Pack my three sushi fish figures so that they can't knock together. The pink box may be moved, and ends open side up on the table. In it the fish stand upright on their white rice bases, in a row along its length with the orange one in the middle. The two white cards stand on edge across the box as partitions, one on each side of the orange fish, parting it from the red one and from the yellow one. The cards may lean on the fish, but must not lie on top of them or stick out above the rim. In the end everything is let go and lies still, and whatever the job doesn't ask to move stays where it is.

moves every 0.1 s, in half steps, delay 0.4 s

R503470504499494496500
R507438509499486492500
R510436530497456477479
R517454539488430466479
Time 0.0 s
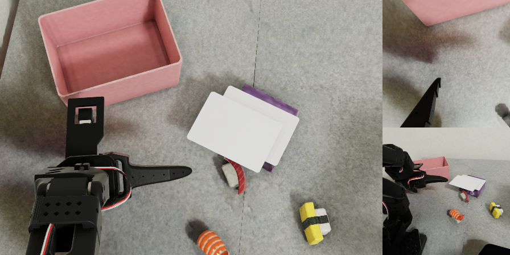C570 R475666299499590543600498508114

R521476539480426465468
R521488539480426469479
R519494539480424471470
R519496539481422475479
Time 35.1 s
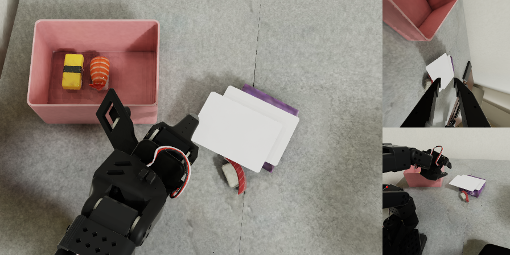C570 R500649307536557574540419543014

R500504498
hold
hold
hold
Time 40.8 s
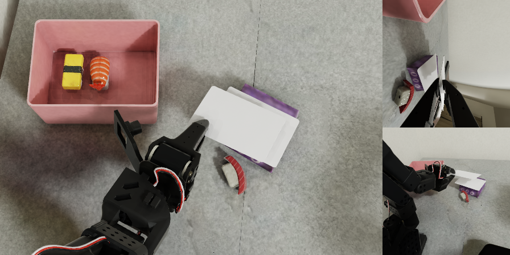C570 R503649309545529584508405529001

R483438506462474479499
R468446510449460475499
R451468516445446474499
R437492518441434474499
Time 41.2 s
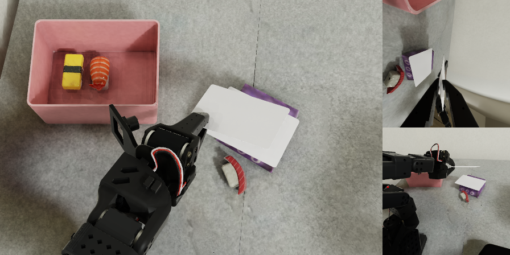C570 R503642309543541580498411546001

R429508517443426474499
R427516518449424475499
R427522518451420477499
R427522516453418478499
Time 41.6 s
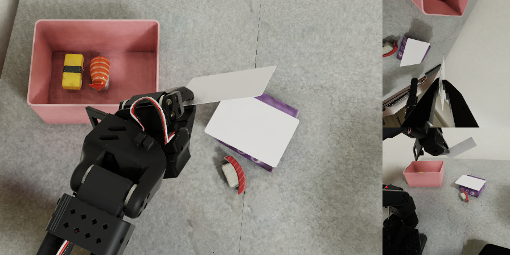C570 R496633310530563571464438570001

R427522515455416478499
R427520515457416478499
R440518514466432483499
R450516511473446488499
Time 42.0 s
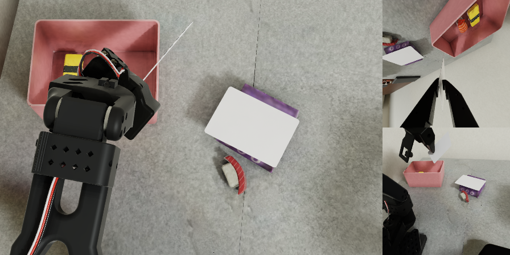C570 R482636313509584553419475553001

R471508504485470494499
R488504500494490499499
R496500499
R494502499
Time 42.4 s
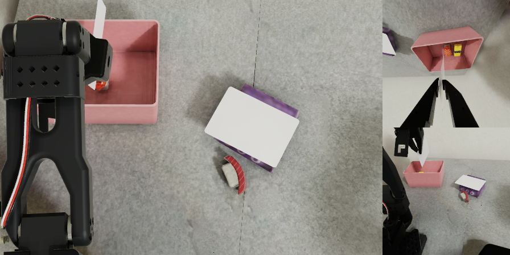C570 R468640317499596527400499502001

R494500499
R494500497
hold
hold
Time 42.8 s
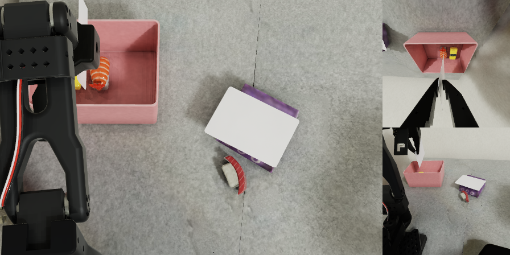C570 R467641317499597525400499498001

hold
hold
hold
R493516505496500499499
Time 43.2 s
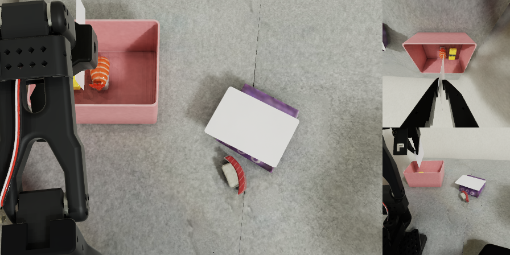C570 R467641317499597524400499498001

R487530508490498499499
R489542509484500498499
R494544511484500498499
R499542510486502498499
R499540508488502498499
R499534508490502499499
R499530506492502499499
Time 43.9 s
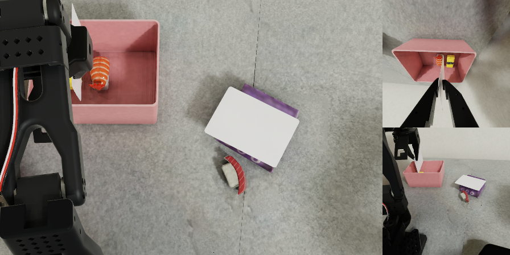C570 R465647317499599514400500495001

R499526506496502499499
R499524504496502499499
R499520504
R499516504498502500499
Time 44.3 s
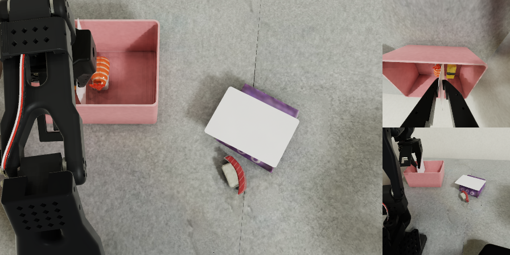C570 R465655318501600504400501494001

R499510504
R500504502
R500502502
R500504502
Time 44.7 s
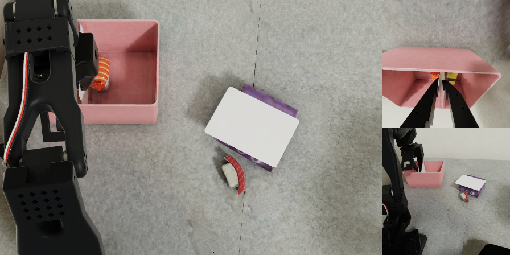C570 R465659319501600502400501494001

R500502502
R500502502
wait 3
R500502502500500500514
R500502500500500500508
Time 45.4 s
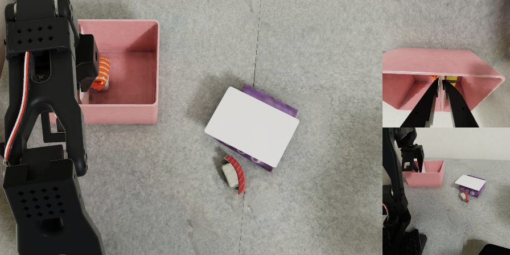C570 R465660319501600501400501495001

R500502500500500500505
R498496502
R498496502
hold
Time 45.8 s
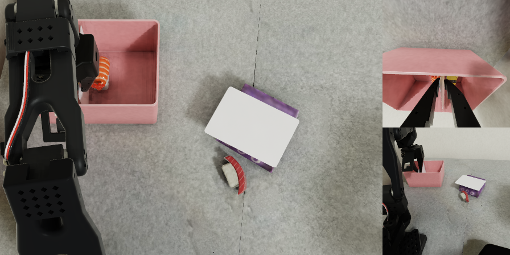C570 R465660319501600501400501495006

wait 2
R494498497498498500500
R488496496496494499500
R484490498500492500500
R482490498502492500500
R490474501508496501500
R498458502512498502500
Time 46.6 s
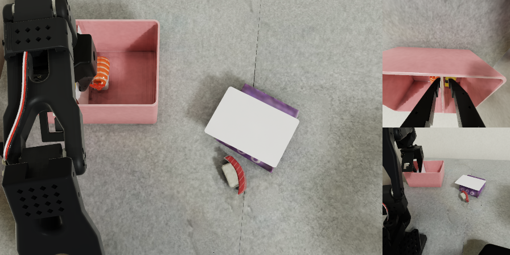C570 R464660319501600502400501494008

R504432503527500506508
R505416505537502507508
R506420503537502507513
R503430504533502506509
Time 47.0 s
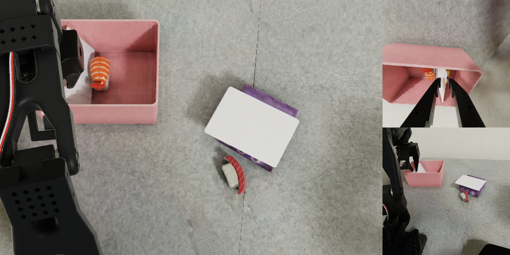C570 R461655319500600505401501490008

R502462502518502502506
R504488501
R504498499
R504498499
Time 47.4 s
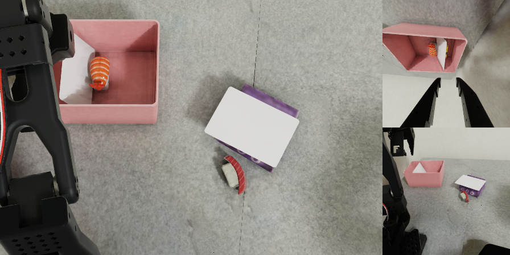C570 R461641320496596528401499490020

R504498499
R504498499
hold
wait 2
R521508493501528506500
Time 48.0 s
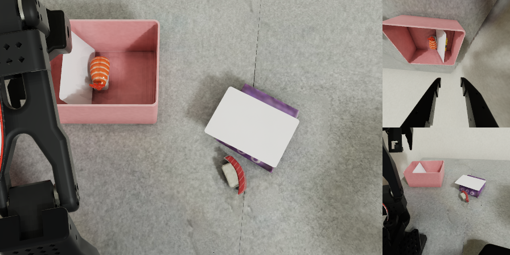C570 R461638320495594533401498489023

R538516487502554514500
R549524478502570518500
R556528473501582520500
R558528473503584521500
R558528473503584521500
R558528473503586521500
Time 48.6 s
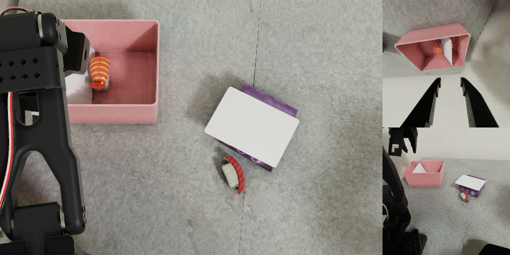C570 R466640317497594533402491517023

R558526473505586521500
R556526473508584519500
R556528475508586519500
R556528475508586519505
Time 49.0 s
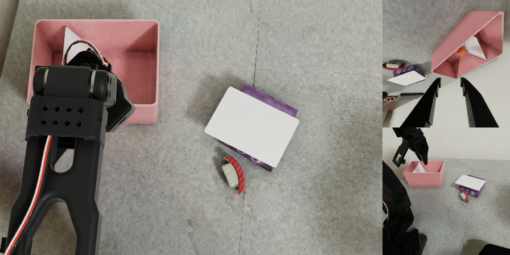C570 R478646312504594534435476572023

R554528473508584519505
R554528473510586517500
R554528473510586517500
R554530471510586517500
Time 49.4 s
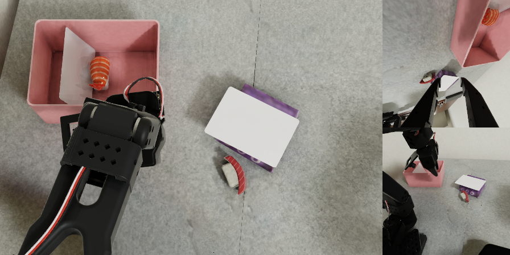C570 R490652306511594533496467594024

R554532471512586518500
R546528476510570515500
R537522481507554511500
R518512488503528506500
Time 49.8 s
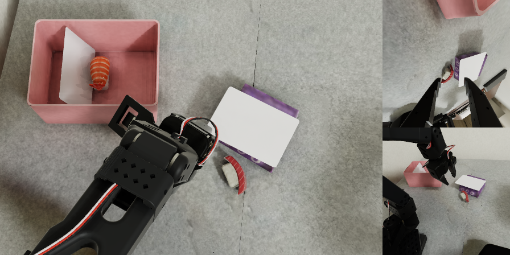C570 R502657301519593532558463572027

R504506497500506502500
hold
hold
hold
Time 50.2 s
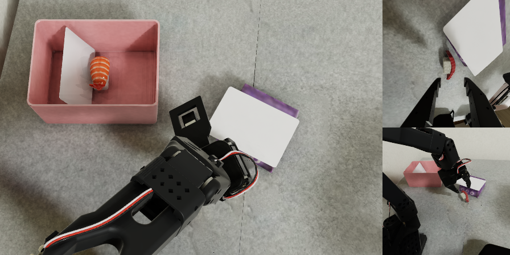C570 R510662296524593527588467534027

hold
hold
hold
hold
R500510502498496500500
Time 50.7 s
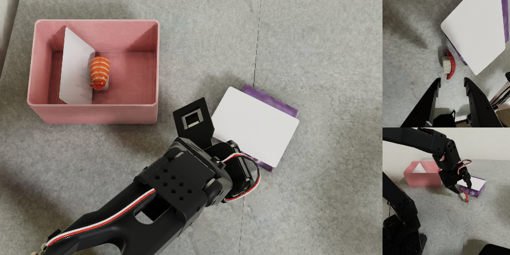C570 R510662296524593527588467534027

R501522504498490498500
R501530504498492498500
R500534502
R502526502
R502518502
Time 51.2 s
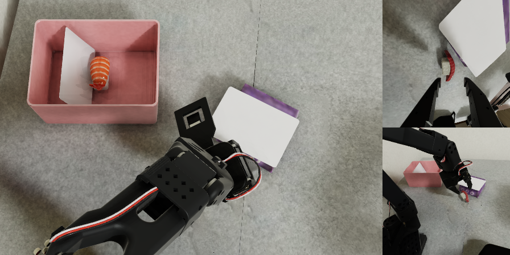C570 R511663297525593528588466534027

R502508500498498500483
R500502500498498500483
R500500500498498500489
R500500500498498500492
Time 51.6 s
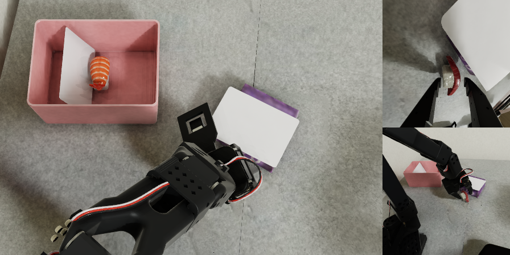C570 R512669298524593528587466535027

R500500500500498500492
R500500500500498498492
hold
hold
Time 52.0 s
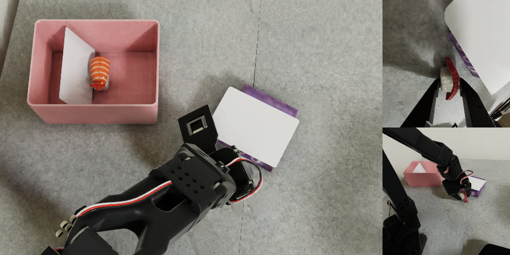C570 R512670298524593527588467535019

hold
hold
R497492490500502500490
R495484479498504502490
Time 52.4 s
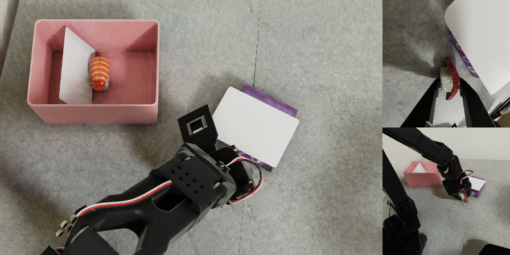C570 R512670298524593527587467536019

R517486466498514500490
R538492455496524499490
R542500455496524501490
R541502465498520498490
R521510481498512500490
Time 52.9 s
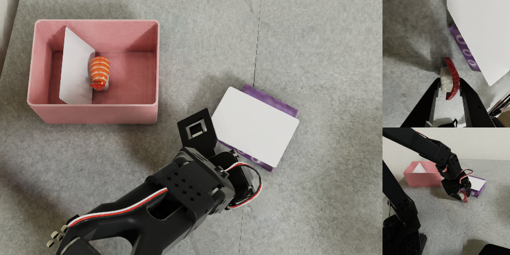C570 R512668295525593527588466534019

R505512493
R500506498
hold
hold
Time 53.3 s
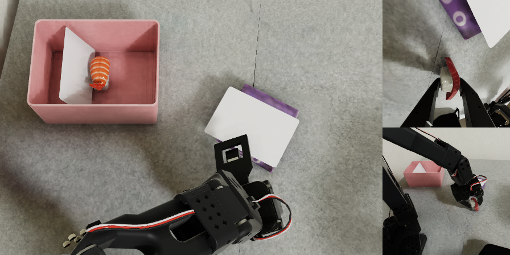C570 R519668287528594520592467522019

hold
R498502500500500502514
R498502500500500502514
R500502498500500500511
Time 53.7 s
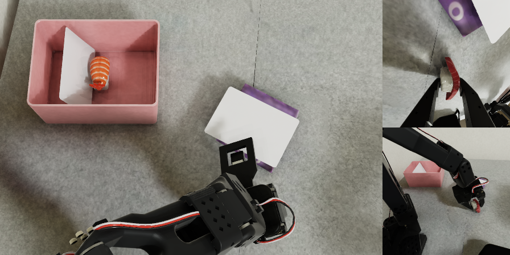C570 R520669287529593520592467521019

hold
hold
hold
hold
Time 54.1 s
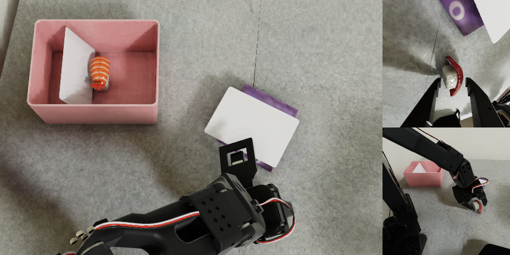C570 R520669287529594520592467521030

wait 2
R492478499
R484456500502500502500
R488454502506536515506
R494460503510572528506
R498476512508580529510
R498494514504582529507
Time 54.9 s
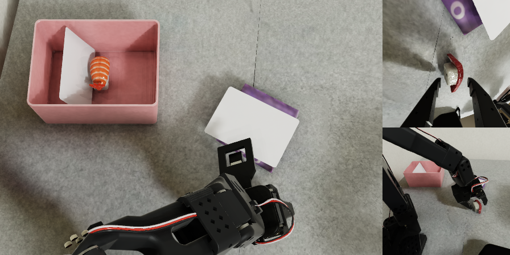C570 R519667286528594519592468521032

R496504516498584528510
R498508518497584526507
R498510518493584523510
R496510518489584521507
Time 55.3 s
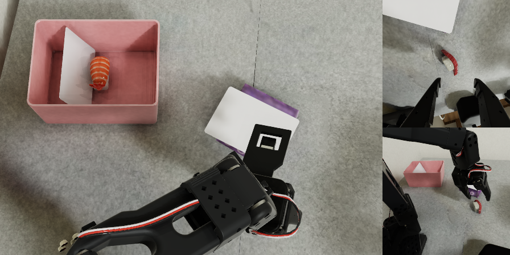C570 R518660286518598512594487468040

R496508516488568515508
R496506512488554511505
R497502508493528505500
R497500506
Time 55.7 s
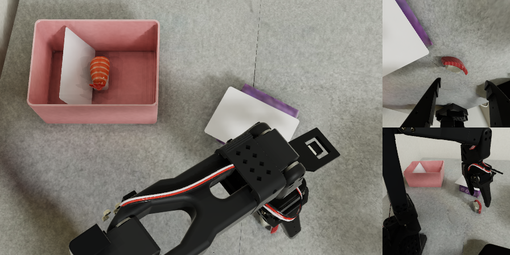C570 R518662288504600502554500416051

R495498505
R495498505
R496498503
R496498503
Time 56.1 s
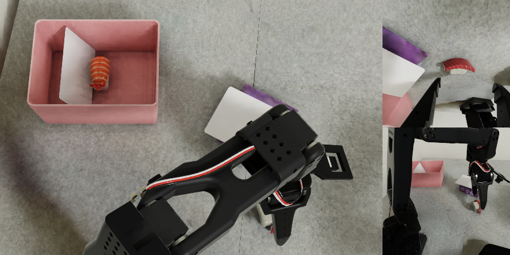C570 R518663290497600497524498403057

R497498504
hold
hold
hold
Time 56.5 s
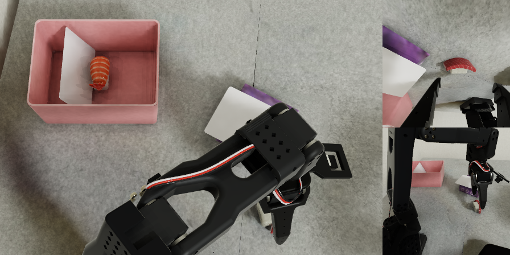C570 R518663290497600497524498403057

hold
R506512499502498498500
R512522498503498496500
R509530495
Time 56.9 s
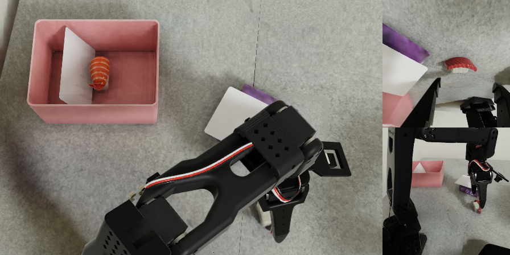C570 R518663290497600497524498403057

R503534492
R503528492
R505518493
R505510495500502500477
R503504494500502500477
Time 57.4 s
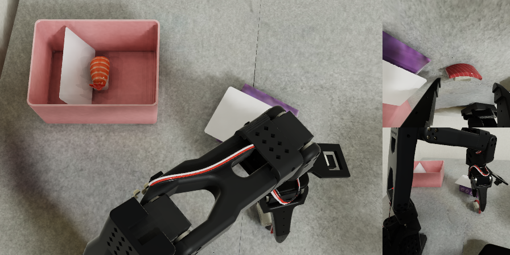C570 R519668291498600498525498403057

R503502494500502498485
R503502496500502498488
R504502497500502500488
R504502497500500500488
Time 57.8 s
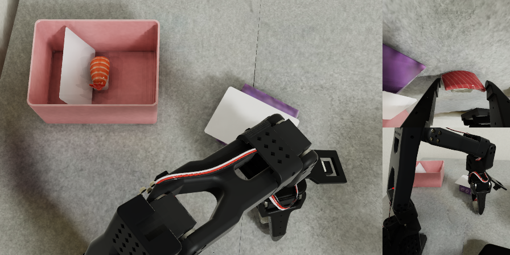C570 R519670290498600497525498403049

R503502496
R501504496
hold
hold
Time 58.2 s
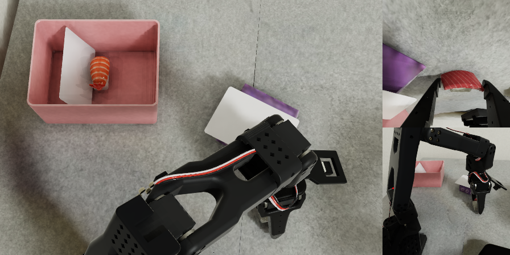C570 R519670290498600498525498403047

hold
hold
R504488499510496487490
R510476501520490472490
R512476504530484456490
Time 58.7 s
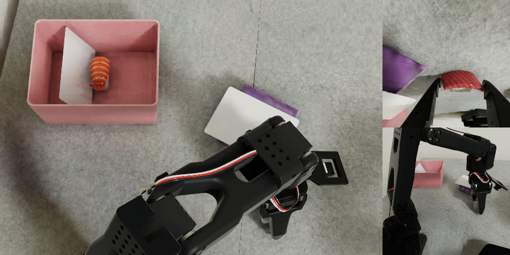C570 R519670290498600498525498403047

R517478508538478439490
R514484504537478438490
R512488504532482440490
R510490503526484445490
R508492501521486450490
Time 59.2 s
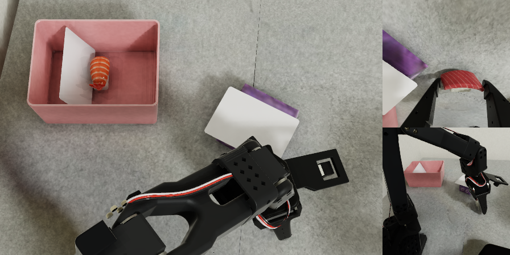C570 R521669290522596516535508407047

R510494501518490456490
R506500503513492461490
R504502503511492465490
R502506500508494469490
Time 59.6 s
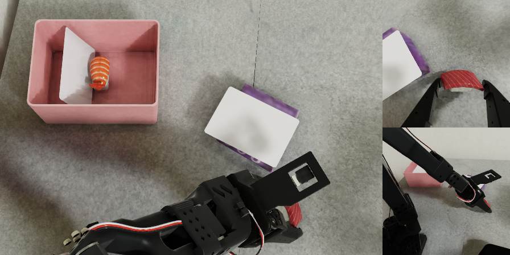C570 R524667291556572541551509414047

R504510501510496471490
R504514503510496473490
R503516504506498483490
R501518504503498494490
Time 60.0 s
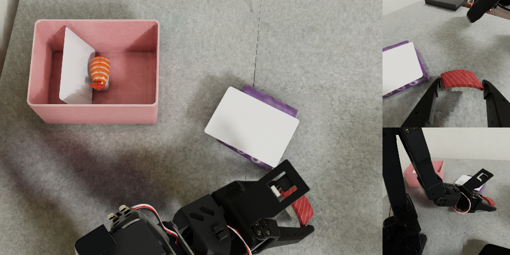C570 R526666291572546551557501418047

R503506504
R503498506
R503498506
R503498504
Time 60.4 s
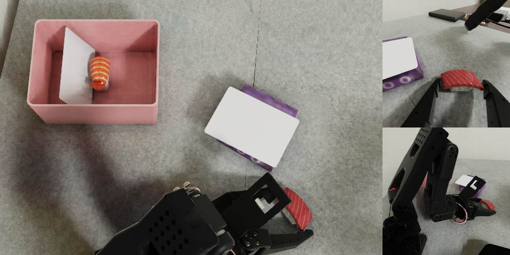C570 R526669290577533554558496419047

R503498504
R503498504
R501498504
R501498504
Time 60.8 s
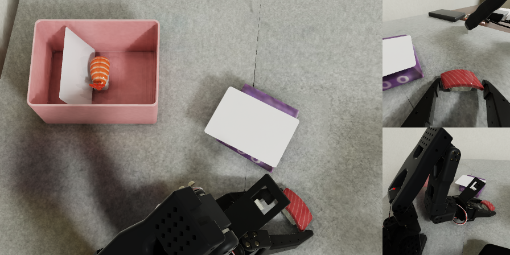C570 R526669290578532554558496419047

hold
hold
hold
R498500502502500500514
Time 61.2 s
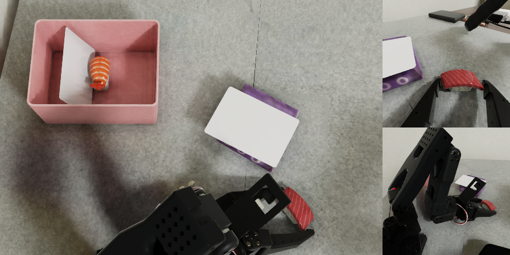C570 R527669291578531555558496419047

R500500500502500500508
R500500500500500502505
hold
hold
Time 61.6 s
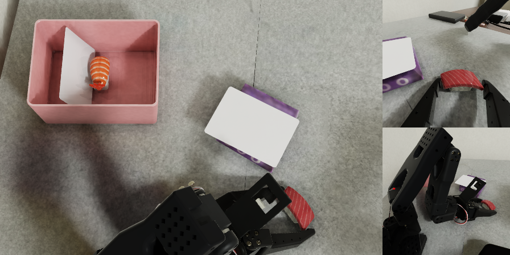C570 R527669291578530555558496419048

hold
hold
hold
R496492503495498507500
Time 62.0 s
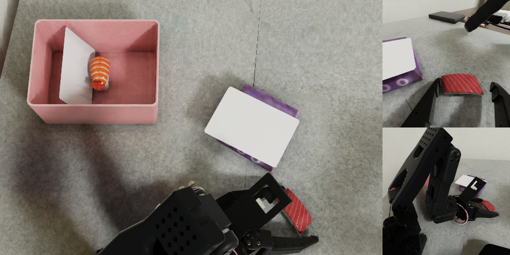C570 R527669291578530555558496419055

R493484505490496515500
R497474504488496513500
R497470506486496512500
R499472506477490507500
R501474506467484502500
R499480504459478503495
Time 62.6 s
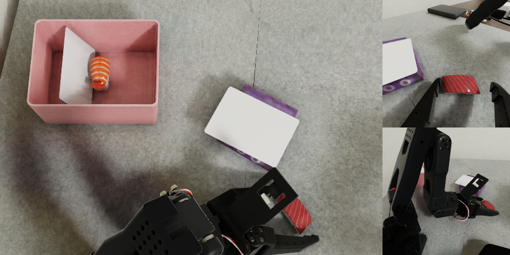C570 R527667291575539553559496419055

R501478506456472498495
R504482503447464501494
R506486499441458504500
R506488497440450510493
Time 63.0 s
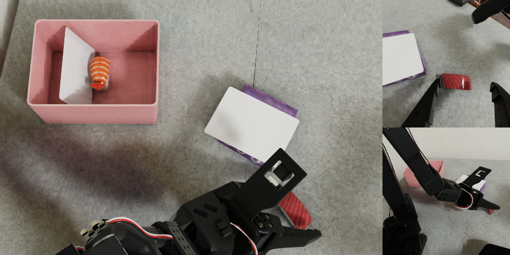C570 R526664290567558547566484426054

R503494496439444516495
R503502496443440521493
R505504495448438525495
R505504493452436530493
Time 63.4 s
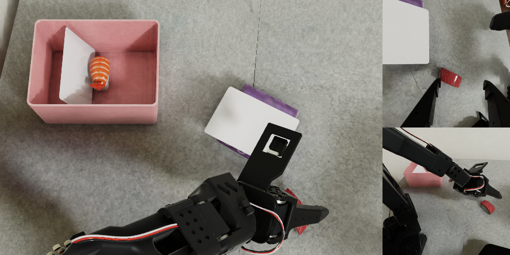C570 R525662291550579536585463462048

R505506493459434533495
R505506495472446531494
R503506494480460526500
R503506496490480515500
